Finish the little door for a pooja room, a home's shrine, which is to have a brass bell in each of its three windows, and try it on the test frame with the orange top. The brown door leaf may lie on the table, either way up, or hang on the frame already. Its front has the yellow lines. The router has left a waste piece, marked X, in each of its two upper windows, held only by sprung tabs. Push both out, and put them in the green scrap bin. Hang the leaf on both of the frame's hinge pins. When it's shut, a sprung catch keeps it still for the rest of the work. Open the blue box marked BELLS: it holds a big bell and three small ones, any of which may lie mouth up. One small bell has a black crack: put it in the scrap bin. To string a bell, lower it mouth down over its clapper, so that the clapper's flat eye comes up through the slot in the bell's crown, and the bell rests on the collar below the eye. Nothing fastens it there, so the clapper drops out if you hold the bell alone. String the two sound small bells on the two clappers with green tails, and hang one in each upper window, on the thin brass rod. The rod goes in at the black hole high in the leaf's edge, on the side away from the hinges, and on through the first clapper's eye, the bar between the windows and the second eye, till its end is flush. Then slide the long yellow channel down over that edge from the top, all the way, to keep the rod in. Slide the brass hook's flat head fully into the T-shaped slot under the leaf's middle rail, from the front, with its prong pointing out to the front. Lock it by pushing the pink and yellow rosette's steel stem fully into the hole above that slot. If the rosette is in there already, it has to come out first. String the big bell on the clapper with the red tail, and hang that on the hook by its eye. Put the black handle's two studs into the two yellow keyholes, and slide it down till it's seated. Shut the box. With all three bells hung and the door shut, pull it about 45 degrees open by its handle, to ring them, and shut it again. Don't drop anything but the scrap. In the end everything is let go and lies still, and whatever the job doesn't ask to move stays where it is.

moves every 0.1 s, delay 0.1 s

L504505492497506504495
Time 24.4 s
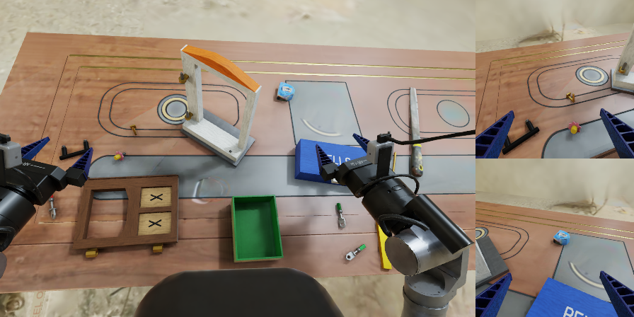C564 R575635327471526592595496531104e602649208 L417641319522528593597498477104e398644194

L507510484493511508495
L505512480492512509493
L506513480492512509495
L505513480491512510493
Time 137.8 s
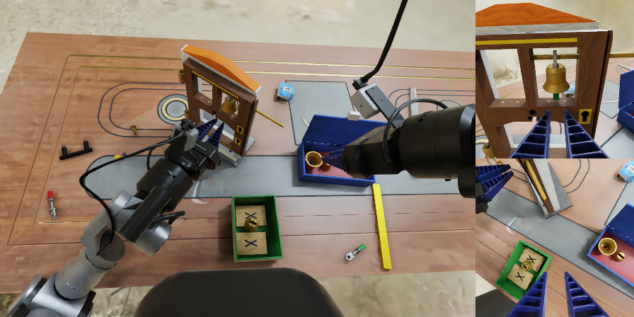C564 R558613300462584538585517549025e580531215 L503631334553503585585500447018e424658235

R519509482494511500500
R524512478492514500500
R517508484494510500500
R517509484494511500500e505502492
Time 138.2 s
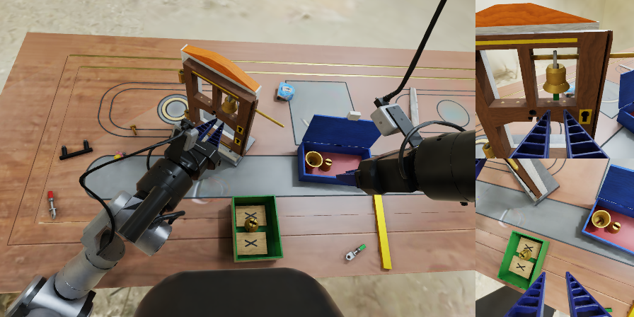C564 R564616294467587536591520536025e578531210 L503631334553503585585500447018e424658235

R522512479492515501500e506502491
R524515477491516501500
R525516477490516500500
R524518477490516500505
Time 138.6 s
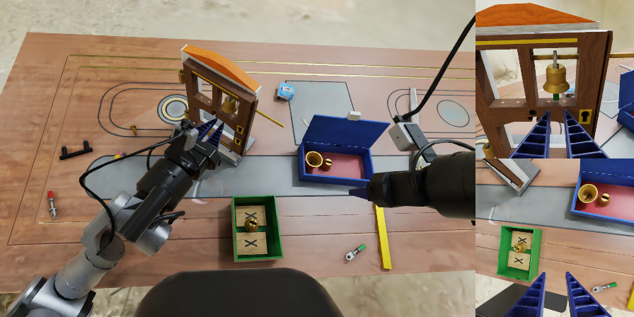C564 R572621287473591533596523515025e578531208 L503631334553503585585500447018e424658235

R523519478490517500505e503501499
R522519479491517500500e506502500
R519519480492516501500
R520520480491517501500
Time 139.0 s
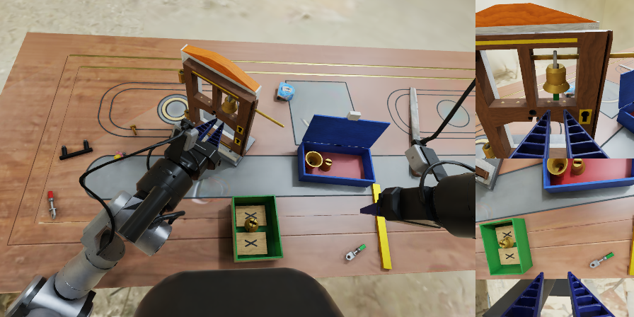C564 R582629277480595525596524486030e578531209 L503631334553503585585500447018e424658235

R520521481490517500500
R518522482490517500500
R517523482490517500500e509503512
R516524483491517500506e512504512
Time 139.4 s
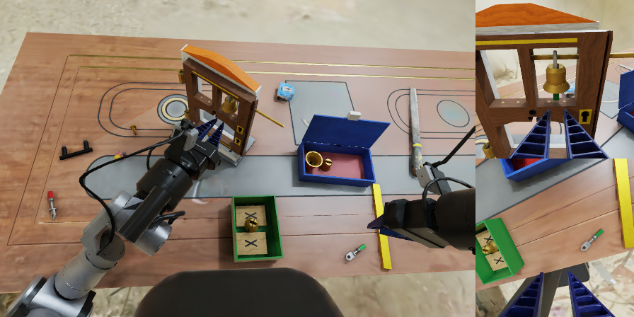C564 R589638270485598516589520460030e578531215 L503631334553503585585500447018e424658235

R514525484491516501506
R514526484490517501500
R513526486491517500500
R512527488491517500500
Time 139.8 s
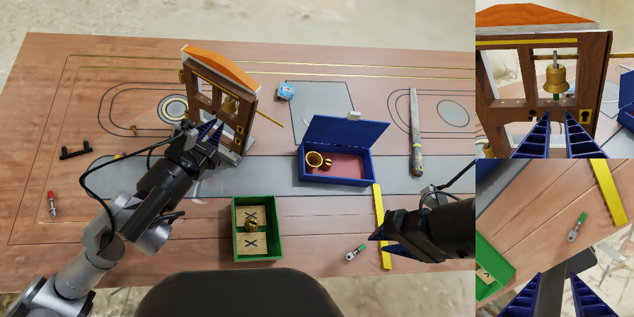C564 R593647266486599509579516441035e581532222 L503631334553503585585500447018e424658235

R509530489490517500500
R505531494491515500500
R501528498493512500500e513514525
R500523499494509500500e511513520
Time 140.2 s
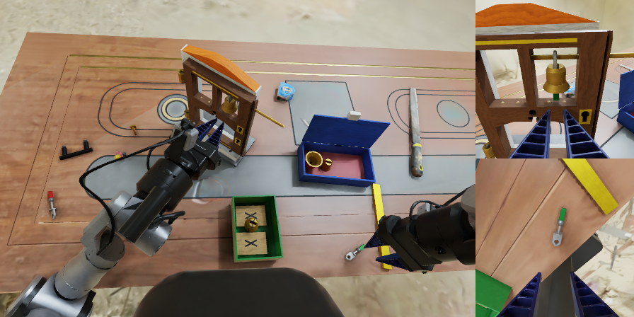C564 R596660262487599498561507421035e585537234 L503631334553503585585500447018e424658235

R499518500496507500500
R499515500497506500500
R499513500497505500500
R500510501498504500500
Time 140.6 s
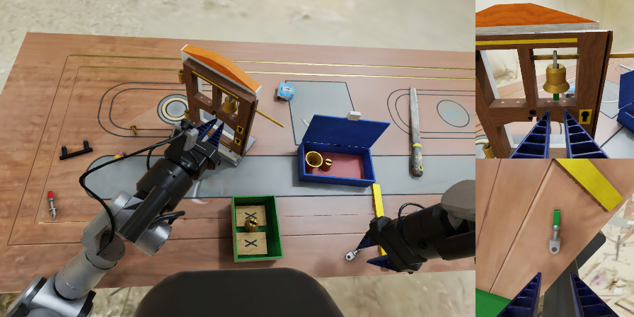C564 R596666262486599495555503416035e588541239 L503631334553503585585500447018e424658235

R500508501498503500500
R500507501498503500500
R500507501498503500500
R500507501499503500500
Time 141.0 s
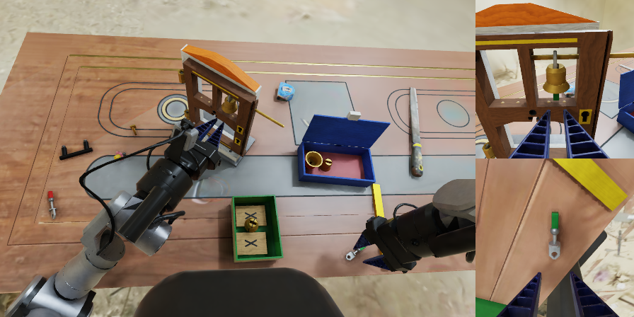C564 R595670262486599492551501414035e589543243 L503631334553503585585500447018e424658235

R500507501499502500500
R500504500
hold
hold
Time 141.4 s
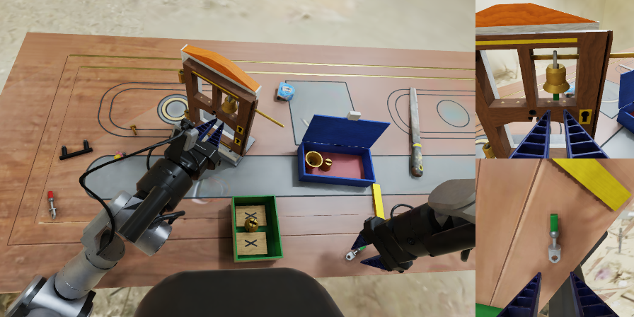C564 R595672262485599491549500413035e590545245 L503631334553503585585500447018e424658235

hold
R500508500
R499514500
R498514499
R499512499
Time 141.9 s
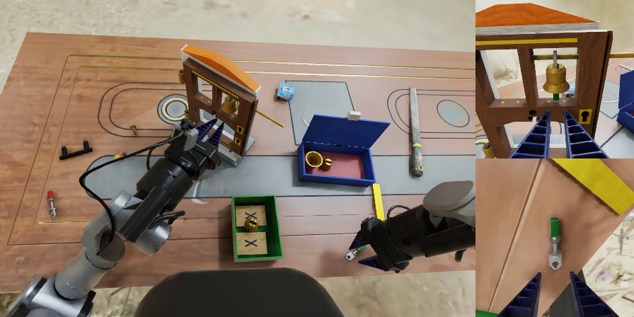C564 R595676263486599492548500413035e592547246 L503631334553503585585500447018e424658235

R499509499
R500507499
R500507500
R500507499
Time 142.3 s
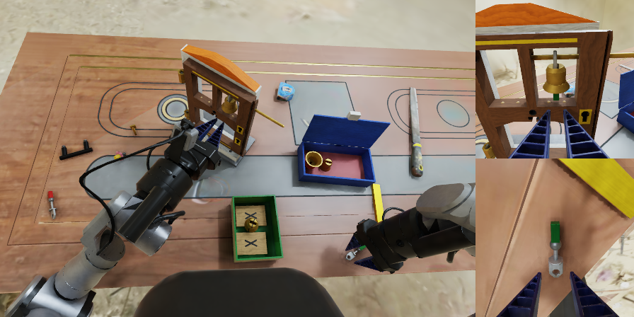C564 R594679262485599492548500412035e593549248 L503631334553503585585500447018e424658235

R500507499
R500507499
R500504500500500501464
R500501500500500501465
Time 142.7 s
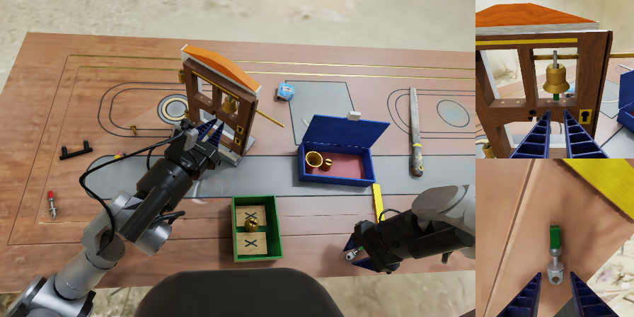C564 R594682262485599492548500412021e594551249 L503631334553503585585500447018e424658235

R500500499500500500479
R500500499500499500484
R500500499499499500484
R500500499499500500484
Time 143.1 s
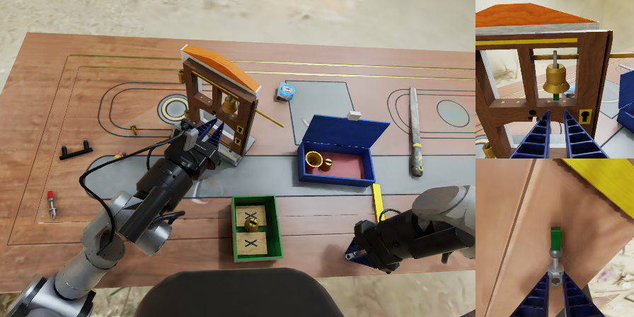C564 R594682262485598492548500412017e595551249 L503631334553503585585500447018e424658235

R500500499
hold
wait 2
R499485500500499500490 L507500493505503505500
R498470500500497500490 L513499487511506510500
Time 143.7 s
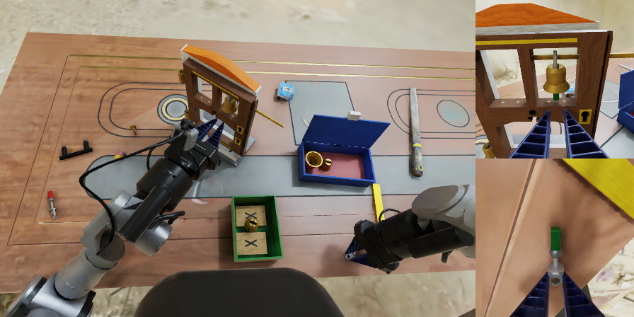C564 R594680262484598491549500413017e593550248 L504631333554502584584504446018e423657234

R494470504501491500490 L517499483513507511500
R488476506501486500490 L517500483513507512500
R483478508502483500490 L518500483514507512500
R480478511502481501490 L517499483514507512500
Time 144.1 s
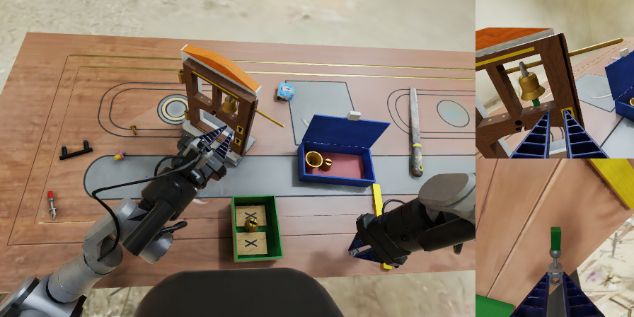C564 R589668265486599490563501422017e586543245 L510630326562495578575530441018e419656234

R480478511502480501490 L517500483513507512500
R481478512502480501490 L518499483513507512500
R481478512502480501490 L518499483513508511505
R481478512502480501490 L518498483514508512505
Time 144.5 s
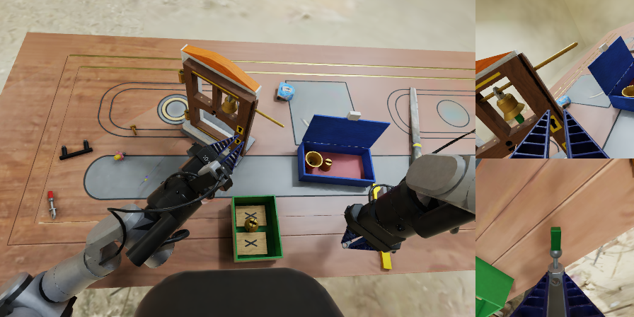C564 R581660269487598488582504443017e580538242 L517629319571492570562553442019e415653236

R481478512503481500490 L517499484514507512500
R481478513503481500490 L517499483513507512500
R480478512502480501490e501496491 L517500483513507512500
R481478512502480501490e504498492 L518498483514507512500
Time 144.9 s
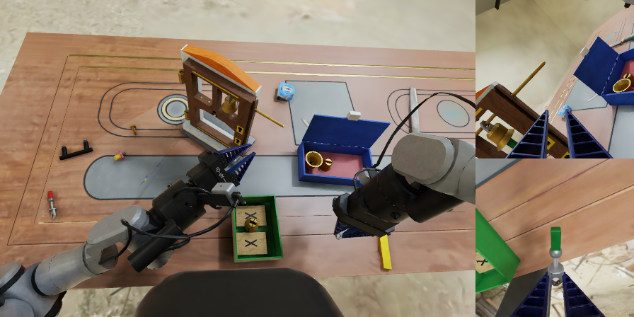C564 R573651273490599487595506469017e576536239 L524628313579492561546573450022e412648241

R479478513503480501490 L517499483514507512500
R480478513503480501490 L517498482514508511500
R481478512502481501490 L517499482514508511500
R481478513502481500490 L517499483514507512500
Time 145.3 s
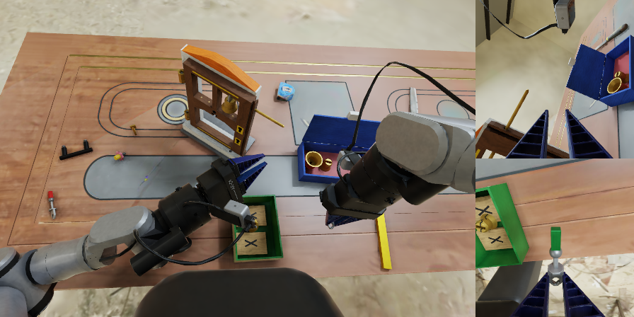C564 R566643277491599487599508493017e576535238 L530628307585494552530587461022e410643246

R481477513502480500490e503501500 L517499483514507512506
R481479512502481501490e506502501 L516499483513507512506
R487487508502489501490 L510500490508504507500
R491489506502491500490 L509499491506504506500
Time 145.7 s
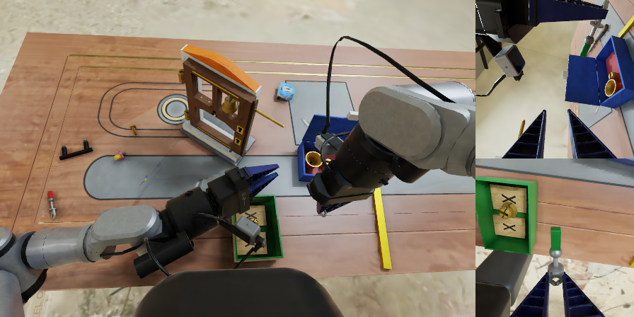C564 R559635281494599488598509518017e576535238 L536627301590499544513596476027e410635253

R490488506501489500490 L510501490507504507500
R489488507501489500490e502502503 L509499491508504506500e503491509
R492491505501492500490e504503503 L507501493506503505500
R495495503501496501490 L507500493505503504500
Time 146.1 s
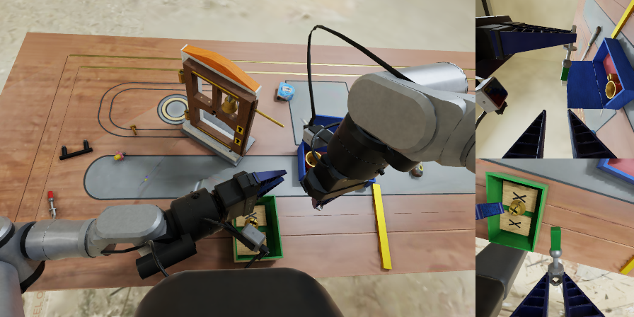C564 R555630283495599488594508532017e575535239 L539627298592503539503599485027e411631257

R499498502 L506500493505503504500
L505501494504502505500
L505501494504502505500
L506500494505503504500
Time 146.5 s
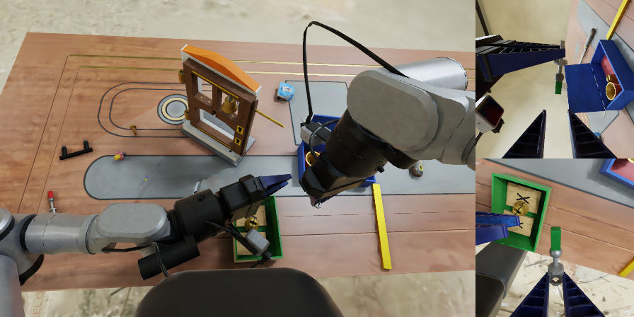C564 R554630284495599489594509534017e576535239 L542626295593506536496600492027e412627261

L506501494505503504500
L503501496502501502500
hold
Re505502501
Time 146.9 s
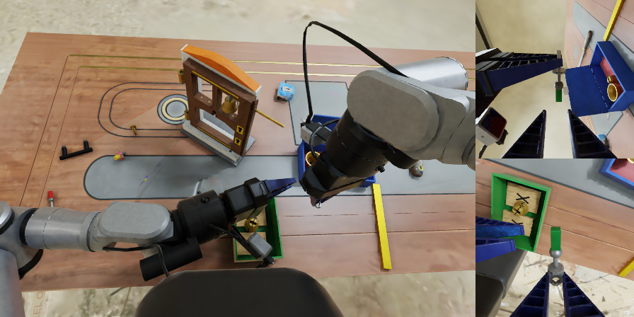C564 R554630284495599489594509534017e576535239 L543626294593508535493600497027e412624262

Re505502501
hold
hold
hold
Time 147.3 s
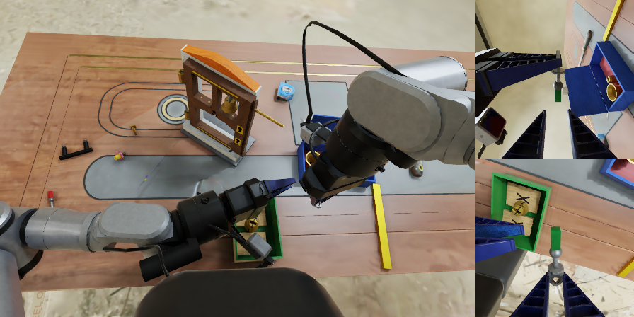C564 R554630284495599489594509534017e577536239 L543626293593508535493600496027e413624263

L507502503500501501500
L513502505
L513501506501501502500
L510502504
L507501504
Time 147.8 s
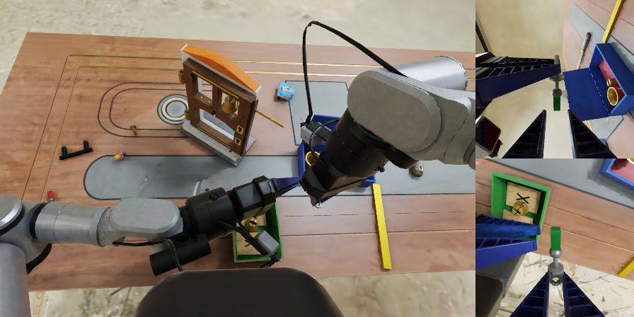C564 R554630284495599489594509534017e577536239 L548627295594509534491600496027e416624265

L506501503
L506501504
L507501503
L507501503
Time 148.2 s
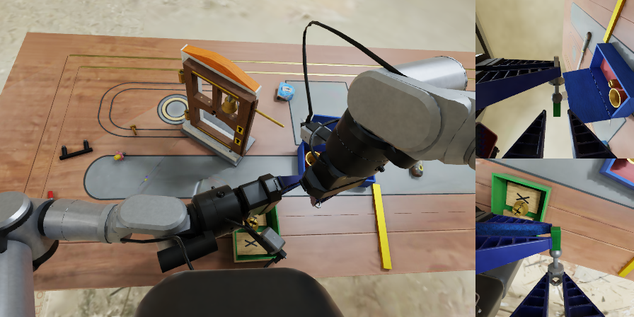C564 R554630284495599489594509534017e577536239 L551627296594510534491600497027e419623266

L505500502
L502500502500501501472
L500500501500501500472
L499500501501500500486
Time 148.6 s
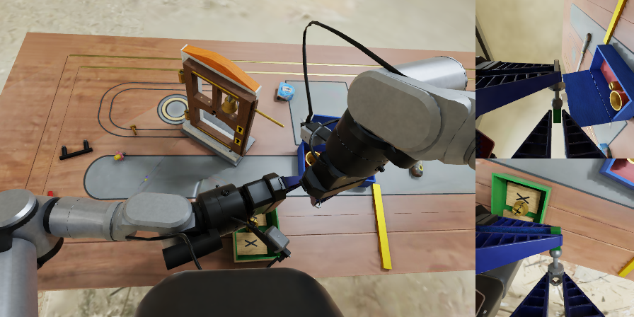C564 R554630284495599489594509534017e577536239 L552627296594510533491599496011e421623267

L499501501500500500492
L500500501500500500492
L500500501500500500492
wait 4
R500500500500500500516
R500500500500500500516
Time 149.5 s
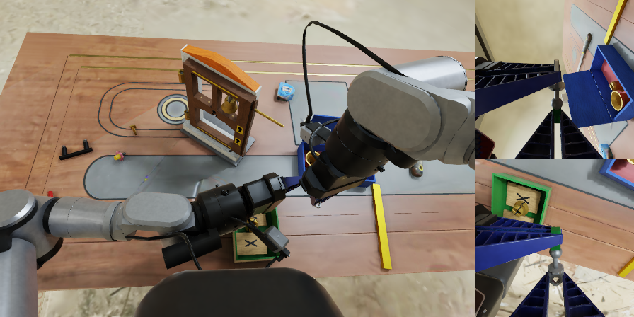C564 R554630284495599489594509534018e577536239 L552627296594510533491600497009e420623267

R500500500500500500513
hold
hold
hold
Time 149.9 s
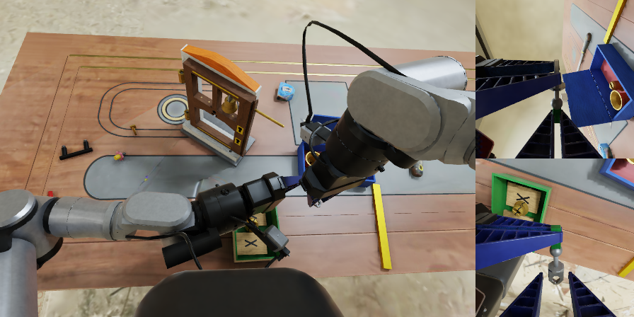C564 R554630284495599489594509534031e578536239 L552628297594510533491600497009e420623267

hold
R503484503
R505468507502500501500
R512473519508499503500
R519485526512497504500
R520492523511498504500
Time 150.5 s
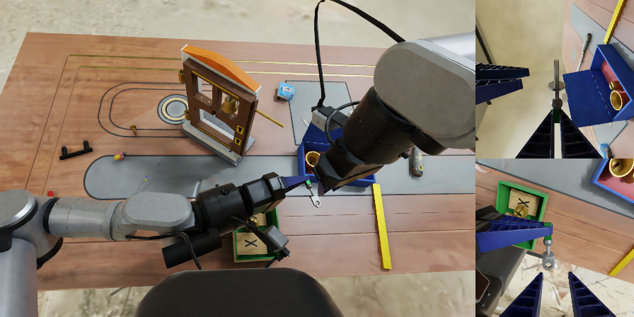C564 R559620290493600497592508538031e581536235 L552628297594510533491600497009e420623267

R519503521511499504500
R521513523511498504500e517506492
R521517521510498504500e517507494
R520519520510499504505
